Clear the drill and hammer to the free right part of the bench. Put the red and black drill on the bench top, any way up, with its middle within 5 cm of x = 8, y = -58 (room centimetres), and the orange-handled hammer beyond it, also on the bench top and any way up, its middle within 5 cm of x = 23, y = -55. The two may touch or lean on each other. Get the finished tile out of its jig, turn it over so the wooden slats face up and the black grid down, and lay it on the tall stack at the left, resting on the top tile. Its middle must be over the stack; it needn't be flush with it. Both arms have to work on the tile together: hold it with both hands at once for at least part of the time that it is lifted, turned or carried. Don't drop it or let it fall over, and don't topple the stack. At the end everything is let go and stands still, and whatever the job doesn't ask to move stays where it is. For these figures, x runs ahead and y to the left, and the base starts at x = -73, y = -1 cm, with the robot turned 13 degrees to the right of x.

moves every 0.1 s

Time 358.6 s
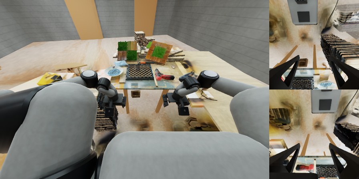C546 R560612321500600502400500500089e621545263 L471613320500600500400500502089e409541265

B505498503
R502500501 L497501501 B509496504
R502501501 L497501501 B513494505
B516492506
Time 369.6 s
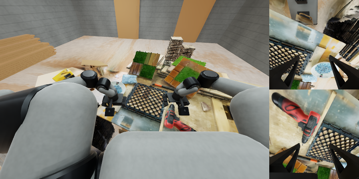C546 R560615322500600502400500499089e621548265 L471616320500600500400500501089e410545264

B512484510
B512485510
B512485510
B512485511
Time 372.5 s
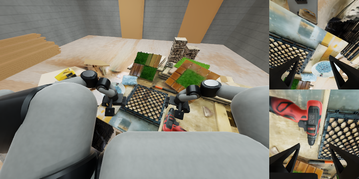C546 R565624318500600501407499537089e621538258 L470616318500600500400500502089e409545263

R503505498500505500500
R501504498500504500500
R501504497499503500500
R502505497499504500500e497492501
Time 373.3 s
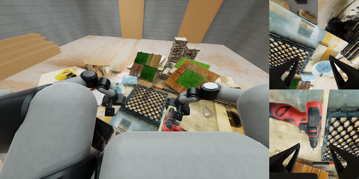C546 R566627316500600500410500544089e620535258 L470616318500600500400500502089e409545263

hold
hold
hold
R500506501
R501512500
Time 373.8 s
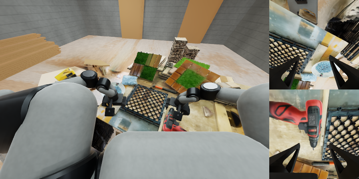C546 R566628317500600501410500545089e620536258 L470616318500600500400500502089e409545263

R499516499500500501492
R499516499500501501492
R498515500
R498516500
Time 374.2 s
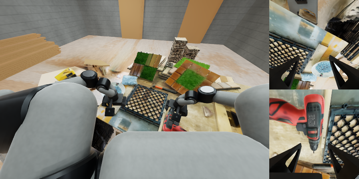C546 R567633317501600501411500545081e620540259 L470616318500600500400500502089e409545263

R498513499e497504504
R498513498e497503505
R498510504
R498511508
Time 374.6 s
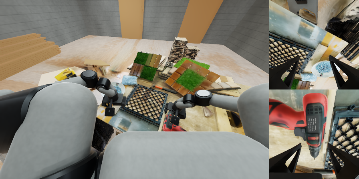C546 R567639316500600500411500545081e619543260 L470616318500600500400500502089e409545263

R498511502
R498512500
R498514500
R498511500
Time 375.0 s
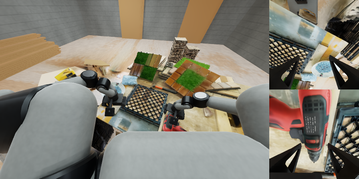C546 R567644316500600500411500545081e619546261 L470616318500600500400500502089e409545263

R497508500
R498506501
R498505501500501501460
R498502501500501501460
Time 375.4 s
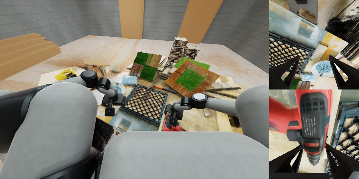C546 R567646316500600500411500546062e619548261 L470616318500600500400500502089e409545263

R498501501500500501460
R498500501500500501460
R498500501500500501460
R498500501501500501460
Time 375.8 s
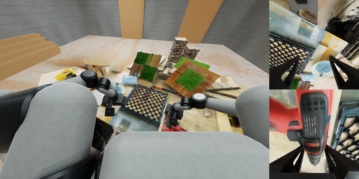C546 R567646316500600500411500546057e619547261 L470616318500600500400500502089e409545263

R498495501
R498489501
R502481499500498501490
R505473497500495501490
R509477498501492501490
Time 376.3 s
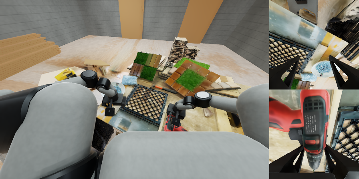C546 R568641314499600499410500543057e620543259 L470616318500600500400500502089e409545263

R511486497501492500490
R513491496501492500490
R512492498502492500490e499483498
R512493498502492499490
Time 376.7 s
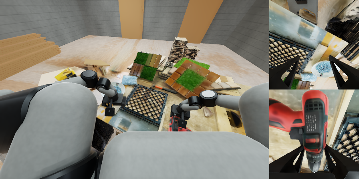C546 R573639311499600499406499533057e620537258 L470616318500600500400500502089e409545263

R512493500502492499490
R510495498501492500490
R513496498501493500490
R512496499501495499490
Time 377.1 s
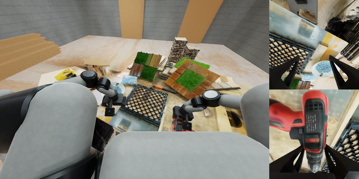C546 R576639309498600500403498524057e620535257 L470616318500600500400500502089e409545263

R510499500501496499490
R507502500501497499490
R505503500500497500490
R505504499
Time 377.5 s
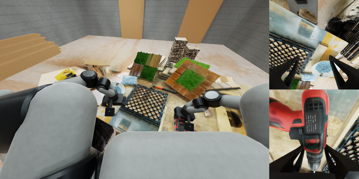C546 R578641309499600500402499520057e620535257 L470616318500600500400500502089e409545263

R504504499500497500490
R502503500
R502501500
R501502500
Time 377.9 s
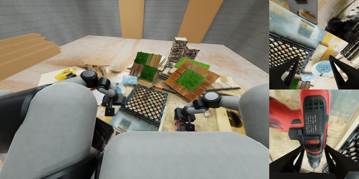C546 R579642308499600500402499518057e620536257 L470616318500600500400500502089e409545263

R501503500
R500503501
R500503501
R500503501
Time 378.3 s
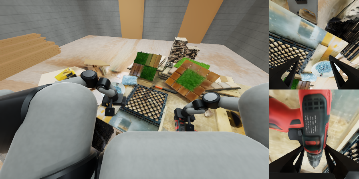C546 R579644308499600500402499518057e620537257 L470616318500600500400500502089e409545263

R500503501
R500503501
R500503501
R499502501
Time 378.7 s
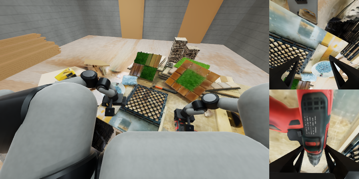C546 R580645308499600500402499518057e620538258 L470616318500600500400500502089e409545263

R499502501
R499501501
R498501501
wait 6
R498501501500499500523
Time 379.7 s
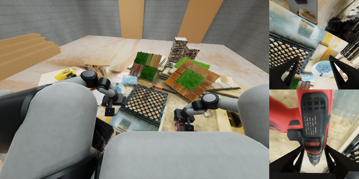C546 R580646308499600500402499518058e620538258 L470616318500600500400500502089e409545263

R499500501500499500523
R498500500500499500521
R501500499
hold
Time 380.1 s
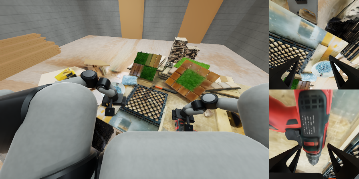C546 R579646309499600500402499517079e620538258 L470616318500600500400500502089e409545263

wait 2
R501492500
R501484500
R501470500500501500500
R502458502
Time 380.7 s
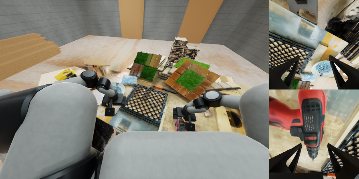C546 R579638309498600500402498518079e620534257 L470616318500600500400500502089e409545263

R503464509500506501500
R502474516499511502500
R501486518499512503500
R500493518500510503500
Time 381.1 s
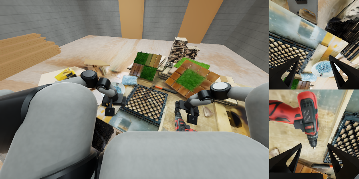C546 R579629314494600499405495530079e620528256 L470616318500600500400500502089e409545263

R498497516499510503500
R498497514499509503500
R498496516500509503496
R498496516500510503500
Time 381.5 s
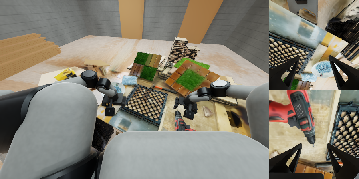C546 R578629319490599499410491542076e620530257 L470616318500600500400500502089e409545263

R498496517500510503500
R498496515500509502500
R498496515499509502500
R498496516499509503500
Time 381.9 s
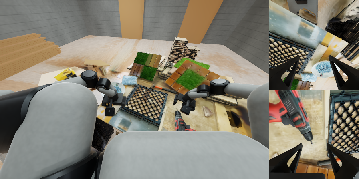C546 R578628324486599499416489553075e619532259 L470616318500600500400500502089e409545263

R498496517500510503500
R498497515500509503500
R498496515499509503500
R498496516499510503500
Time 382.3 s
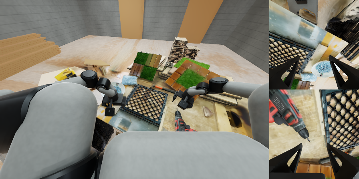C546 R578627330482598500424486564075e619534261 L470616318500600500400500502089e409545263

R497496516499510503500
R498496514499509503500
R498496515500509503495
R498496516500509503495
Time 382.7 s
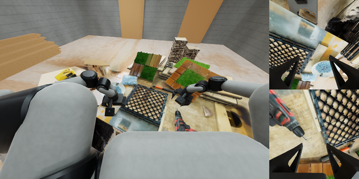C546 R577626336478598502434483573071e619536262 L470616318500600500400500502089e409545263

R498496516499510503500
R498496515499509503500
R498496515499509503500
R497496515499510503500
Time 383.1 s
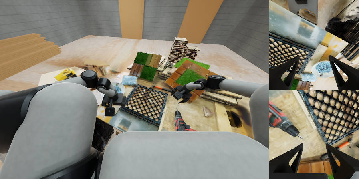C546 R577625341475597504444482581070e618538264 L470616318500600500400500502089e409545263

R497496516499510503500
R497496514499508503500
R498497514499509503500
R497498515499510504500
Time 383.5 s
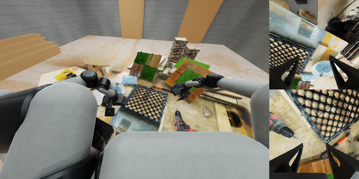C546 R576625347472596506456481588070e618540266 L470616318500600500400500502089e409545263

R497499516499510504500
R497500514499508503500
R497501513499508503495
R497501514499509504495
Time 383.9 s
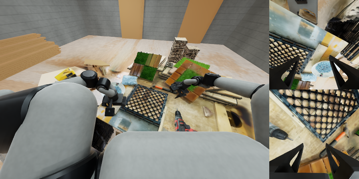C546 R576624353469595510468480592066e617543269 L470616318500600500400500502089e409545263

R497501515499510504500
R497501513499509504500
R496502512498509504500
R497502514499510504500
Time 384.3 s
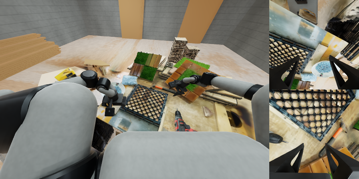C546 R576625359466593513481480596065e615546271 L470616318500600500400500502089e409545263

R496502515499510504500
R495502514499509504500
R495502514499509504500
R496502515499510504500
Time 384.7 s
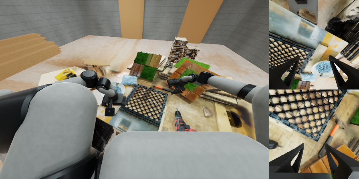C546 R575626364465592516494481598065e614549274 L470616318500600500400500502089e409545263

R497503515499510504500
R496502514500509504500
R495502513500509504494
R496502514499510504494
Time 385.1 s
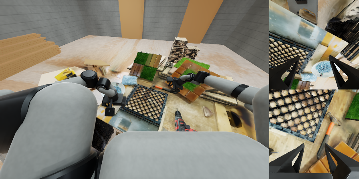C546 R574626370463591520507482598060e612553276 L470616318500600500400500502089e409545263

R497502515499510504500
R496502514499509504500
R496502513499509504500
R496502513500508504500
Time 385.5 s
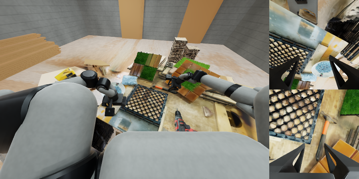C546 R574627376462589524520483597059e609556279 L470616318500600500400500502089e409545263

R496501512500507504500
R497502510499507503500
R497502509499507503500
R496500507500505503500
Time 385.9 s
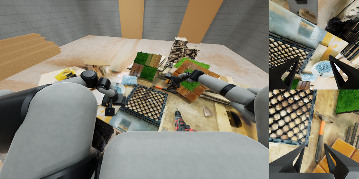C546 R574628379461588526529485595059e607558281 L470616318500600500400500502089e409545263

R497500507500504502500
R498501506499505502500
R498501507499505502500
R497499508500504502500
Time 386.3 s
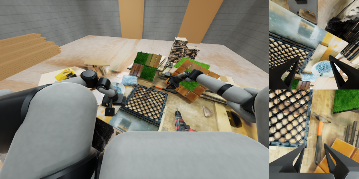C546 R573629381461588527534486593059e606559282 L470616318500600500400500502089e409545263

R498500506500504502500
R498499506500504502500
R499499506500504502500
R498500506500504502500
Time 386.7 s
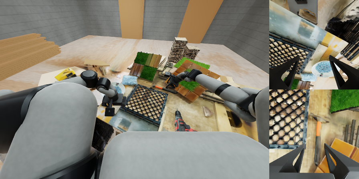C546 R573629384461587529538487591059e604560284 L470616318500600500400500502089e409545263

R497500506500504502500
R497500505500503501500
R498499505500503501500
R499499506500504502500
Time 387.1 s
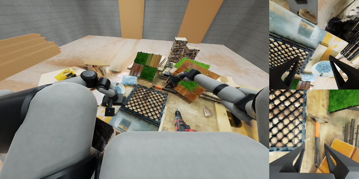C546 R573629385461587530542487590059e603561285 L470616318500600500400500502089e409545263

R499499507500504502500
R498499506500504502500
R497500504499503501500
R498499502
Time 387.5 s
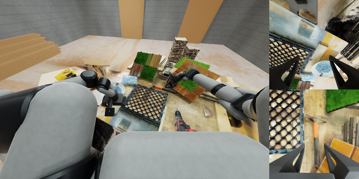C546 R573630387461587531546489588059e602562286 L470616318500600500400500502089e409545263

R499499501
R499498501
R499498501
R499498501
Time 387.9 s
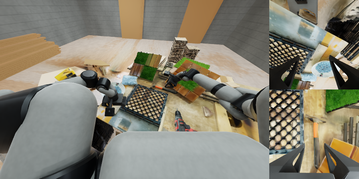C546 R573630387461587531546489588059e602562286 L470616318500600500400500502089e409545263

hold
hold
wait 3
R498505502
R496510504500499501500
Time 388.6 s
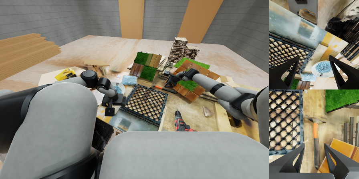C546 R572631387461587531547490588059e601562286 L470616318500600500400500502089e409545263

R494513506
R494512506
R493512505
R493512505
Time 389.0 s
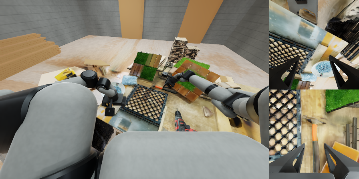C546 R571635390461586532547489588059e597565289 L470616318500600500400500502089e409545263

R493513505
R493514504
R492514504501498501500
R493514504
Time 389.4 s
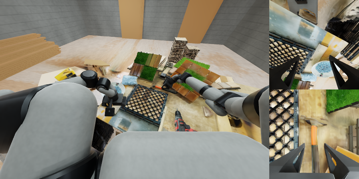C546 R569640393460586532546489588059e592567292 L470616318500600500400500502089e409545263

R494515503
R494512502
R493511503
R493512504
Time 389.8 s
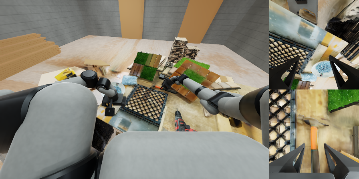C546 R567645394460586532546489588059e588569294 L470616318500600500400500502089e409545263

R493512503
R492508503
R495506503
R498504501500498500460
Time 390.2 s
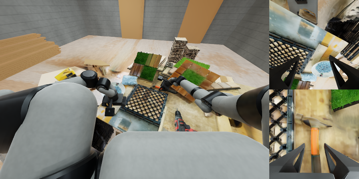C546 R565649395459586532546489588051e584571296 L470616318500600500400500502089e409545263

R499501500500498500460
R499499500500499500460
R499499500500499500477
R499500499500499500477
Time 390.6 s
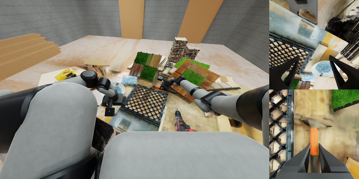C546 R565649395459586531546489588024e583571296 L470616318500600500400500502089e409545263

R500500499500499500477
R498499500
R496497501
R492490501
R488482503
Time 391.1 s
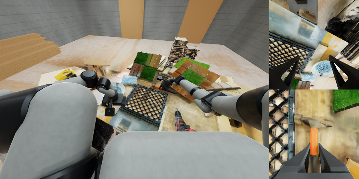C546 R563648395460586531546490588024e585570296 L470616318500600500400500502089e409545263

R491470500
R497462495501501500490
R505471493501503500490
R514486493502505499490
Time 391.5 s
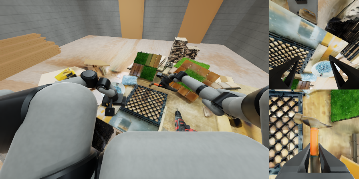C546 R560637392459585531546490588024e592568292 L470616318500600500400500502089e409545263

R517495491501506498490
R514497488500505499490
R511494490501504500490
R511494490501504500490
